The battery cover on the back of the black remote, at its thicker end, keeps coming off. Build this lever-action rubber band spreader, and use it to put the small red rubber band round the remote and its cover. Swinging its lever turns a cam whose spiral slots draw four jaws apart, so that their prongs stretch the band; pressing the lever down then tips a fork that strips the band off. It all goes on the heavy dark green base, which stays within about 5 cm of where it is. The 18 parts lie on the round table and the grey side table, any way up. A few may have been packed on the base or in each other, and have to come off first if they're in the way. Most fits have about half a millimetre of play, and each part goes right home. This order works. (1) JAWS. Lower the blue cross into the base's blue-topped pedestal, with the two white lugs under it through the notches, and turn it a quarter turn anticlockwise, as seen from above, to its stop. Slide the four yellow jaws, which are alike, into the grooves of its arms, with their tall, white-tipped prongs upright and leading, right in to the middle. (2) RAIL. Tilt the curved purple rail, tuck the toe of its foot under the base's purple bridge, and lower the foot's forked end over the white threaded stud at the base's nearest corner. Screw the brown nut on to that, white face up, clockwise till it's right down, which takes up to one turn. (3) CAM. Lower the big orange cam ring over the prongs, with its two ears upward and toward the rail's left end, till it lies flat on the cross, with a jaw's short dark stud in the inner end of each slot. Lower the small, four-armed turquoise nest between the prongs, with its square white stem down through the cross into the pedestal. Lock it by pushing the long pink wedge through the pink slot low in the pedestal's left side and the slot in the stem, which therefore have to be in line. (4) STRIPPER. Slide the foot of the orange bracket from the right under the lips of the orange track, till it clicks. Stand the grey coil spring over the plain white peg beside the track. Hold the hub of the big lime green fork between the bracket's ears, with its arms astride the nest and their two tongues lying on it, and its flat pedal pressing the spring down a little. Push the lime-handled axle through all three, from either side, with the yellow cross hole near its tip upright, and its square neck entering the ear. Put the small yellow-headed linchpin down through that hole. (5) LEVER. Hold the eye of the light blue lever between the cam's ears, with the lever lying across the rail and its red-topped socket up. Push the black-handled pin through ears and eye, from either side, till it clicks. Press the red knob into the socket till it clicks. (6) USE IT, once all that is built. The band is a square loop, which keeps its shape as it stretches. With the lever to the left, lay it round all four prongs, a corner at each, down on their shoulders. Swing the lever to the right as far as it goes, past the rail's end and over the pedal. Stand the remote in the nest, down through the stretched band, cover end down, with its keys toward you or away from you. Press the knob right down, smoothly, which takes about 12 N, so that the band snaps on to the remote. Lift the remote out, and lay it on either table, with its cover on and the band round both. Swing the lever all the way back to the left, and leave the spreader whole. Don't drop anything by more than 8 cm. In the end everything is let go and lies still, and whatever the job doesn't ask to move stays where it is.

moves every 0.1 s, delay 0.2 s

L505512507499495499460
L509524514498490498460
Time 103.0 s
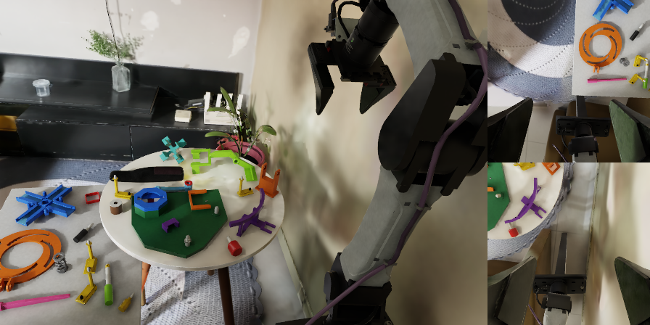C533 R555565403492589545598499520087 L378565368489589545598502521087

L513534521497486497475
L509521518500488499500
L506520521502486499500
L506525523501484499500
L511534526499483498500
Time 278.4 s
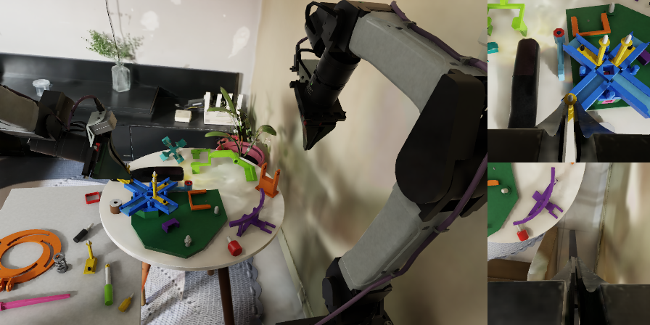C533 R542583398492591541598499520001 L449622415593532516514506401006

L507503494496500504495
L505502495496500504495
L503502496497500503495
L502502497497500503495
L500502498496500503495
L499503497496500504495
L499503497496500504495
L499502497497500503495
L499503498497500503495
L500503498497499503495
L500502498497499503495
L499503498496499503495
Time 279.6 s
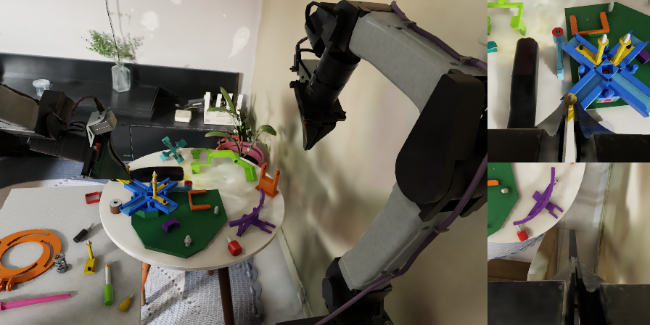C533 R542583398492591541598499520001 L449622414593533515514506401006

L500502498497499502495
L500502498497500502495
L500502498
L500502498
L500502499
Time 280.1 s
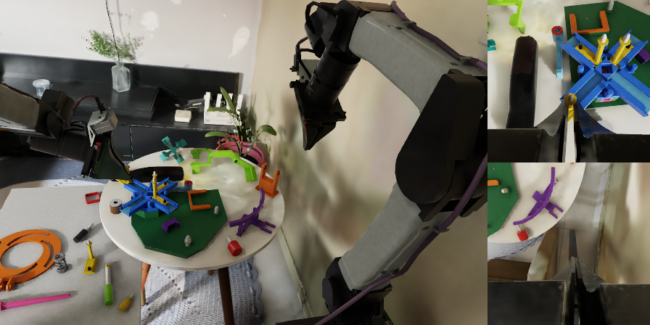C533 R542583398492591541598499520001 L449622414593535515514504401006

L500502499
L500502499
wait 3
L501502498
L503502497
L504502496
L505502495
L508502494
L510502492
L511502492
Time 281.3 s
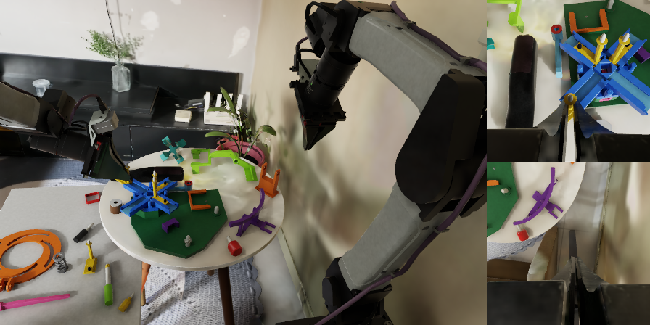C533 R542583398492591541598499520001 L449622414592536515514504401006

L511501492
L511501492
L509501492
L508501493
L508501493
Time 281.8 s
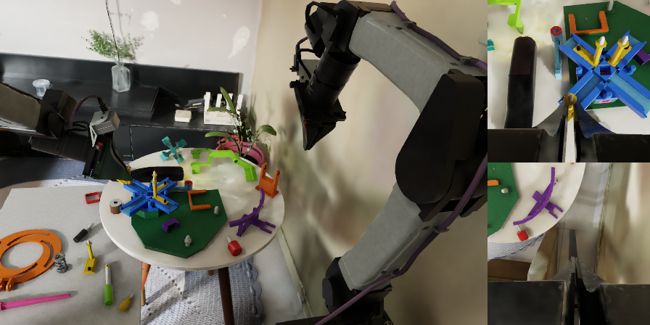C533 R542583398492591541598499520001 L450622414592535515514504401006

L508502493
L508502493
L507501493
L507502493
L507501493
L507501493
L507501493
L507501493
L504502495
L501502496
L500502496
L501501495
L502502495
L503502494
L505502493
L507502491
L508501490
L508502490
L508501491
L508502491
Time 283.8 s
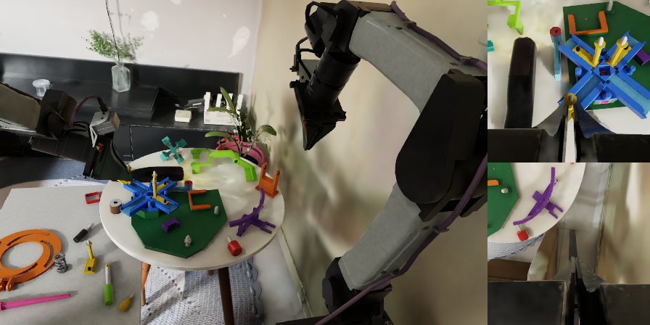C533 R542583398492591541598499520001 L450622413592535515514505401006

L508502491
L508502491
L508501491
L507502491
L507502491
L507501491
L507502491
L507502491
L507501491
L507502491
L506501492497500499495
L506501494497499499495
L505501495496498498495
L504500496496497498495
L504500496496497497495
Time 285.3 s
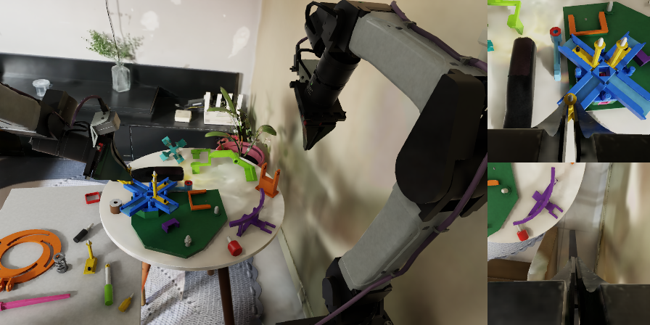C533 R542583398492591541598499520001 L450622413592535516515504401006

L503500497496497497495
L505500496497498498495
L507500494
L509500492
L511500490
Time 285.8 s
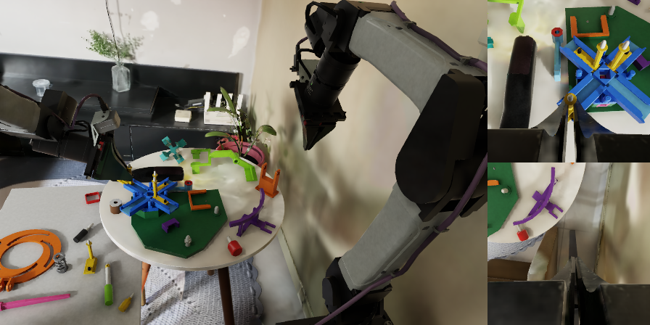C533 R542583398492591541598499520001 L451622414592534517518500402006

L511500491
L510500491
L508500493
L507500493
L507500493
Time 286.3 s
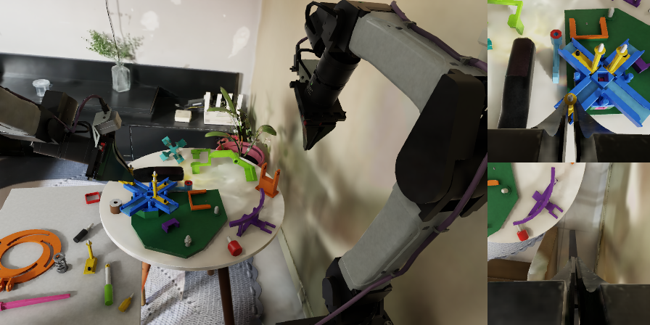C533 R542583398492591541598499520001 L452622413593533518519500402006

L507500493
L507500493
L507500493
L507500493
L507500493
L507500493
L507500493
L507500493
L509499492
L511499491
L512499490
L514499489
L516499487
L517499486
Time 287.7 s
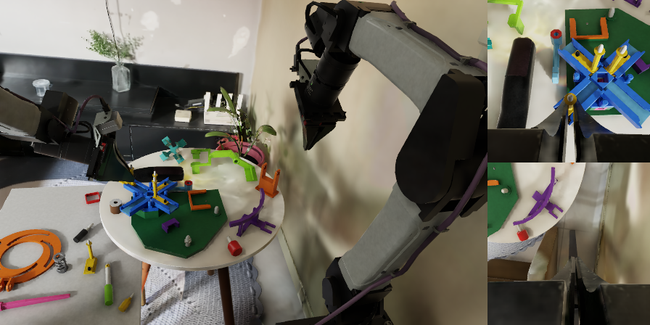C533 R542583398492591541598499520001 L452622413592534519520500402006

L518499486
L518499486
L514499489
L513499489
L514499489
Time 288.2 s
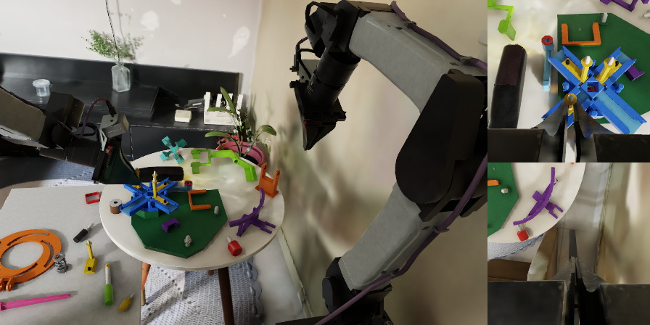C533 R542583398492591541598499520001 L456622410592534518519501402006

L515499488
L518499486
L520499485499502498495
L521499484499503498495
L521499485498504498495
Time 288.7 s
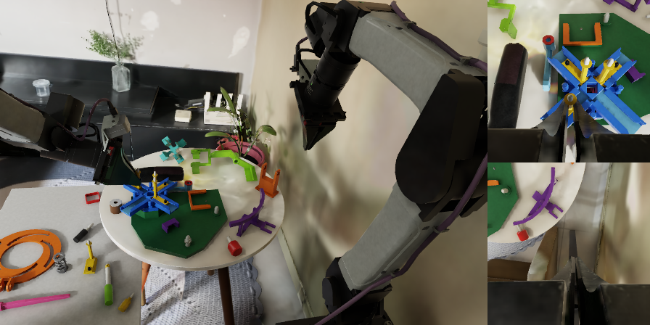C533 R542583398492591541598499520001 L456622410591535521522501402006

L521499485498504498495
L521499485498505498495
L521499485498505498495
L521499485498505498495
L521499485498505498495
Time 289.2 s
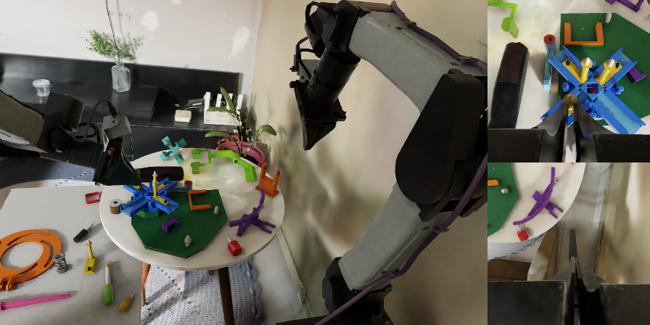C533 R542583398492591541598499520001 L456622410591535522523501403006

L521499485498505498495
L521499485498505498495
L521499485498505498495
L521499485498505498495
L521499485498505498495
L521499485498505498495
L521499485498505498495
L500500500500500500495
hold
hold
L502499499
L502499499
L502499499
L502500499
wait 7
L501499499500502499495
L501499499500503499495
L501499498499505498495
L501498498500506497495
L503498496500505497495
L505498495500504497495
L507498493500503497495
L509498492500503497495
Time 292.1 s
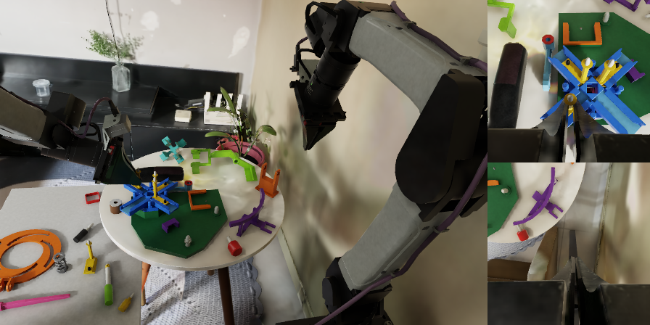C533 R542583398492591541598499520001 L456622410591536520521500402006

L511498491500503497495
L513498490500503497495
L515498488500503497495
L517498487500503497495
L519498486500503498495
L521498485499504498495
L520498485499504498495
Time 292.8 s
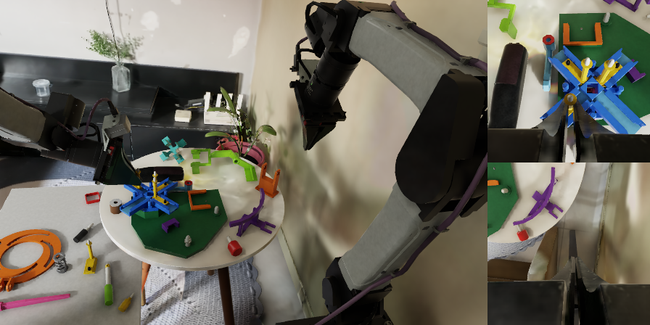C533 R542583398492591541598499520001 L456622410591535521522501402006

L520498485499504498495
L520498485499505498495
L520498485499505498495
L520498485499505497495
L520498485499505497495
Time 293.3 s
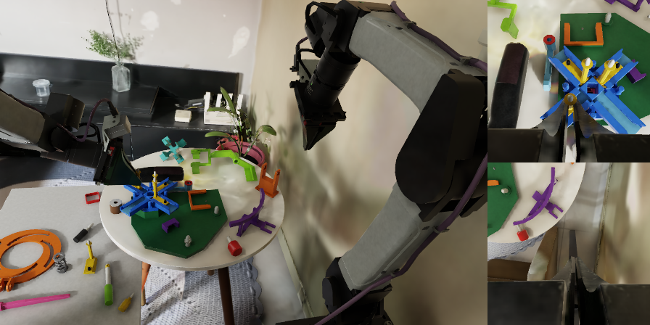C533 R542583398492591541598499520001 L456622410591535522523501403006

L520498485499505498495
L520498485499505498495
L520498485499505498495
L520498485499505498495
L520498485499505498495
L520498485499505498495
L520498485499505498495
L500500500500500500495
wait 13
L502500499500500500518
L502500499500500500518
L502499500500501500515
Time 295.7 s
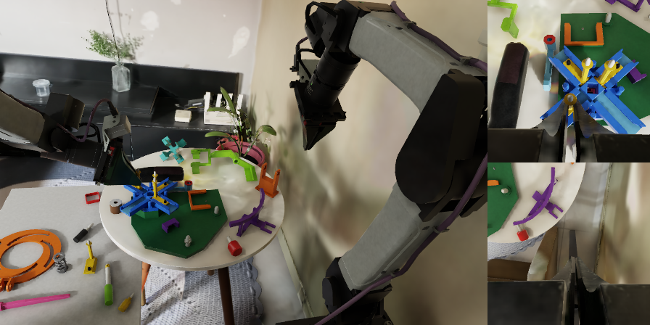C533 R542583398492591541598499520001 L456622410591536522523501403007

L500492504504500498500
L500492504504500498500
L500492504504500499500
L500493503503501499500
L500493503503501499500
L500493503503500499500
L500493503503500499500
L500493503503500499500
L500494503503500499500
L500494503503501499500
L500494503503501499500
L500494502
L500494502
